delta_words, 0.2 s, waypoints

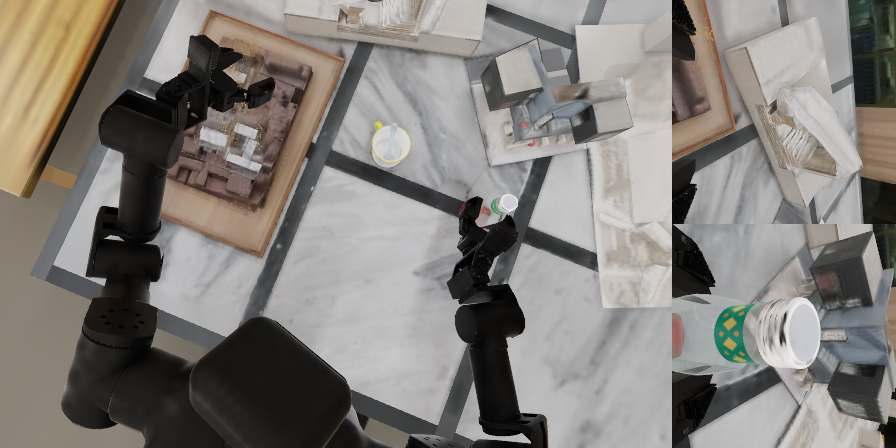R 390 999 158, 45 50 74, 86 0 -52, 57. L -173 852 454, 54 54 64, 78 -3 -63, 82. Camera 1115, 0 99 11, 100 0 0

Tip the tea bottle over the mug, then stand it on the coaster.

R down 15 away 1 tipaway 0 close 41
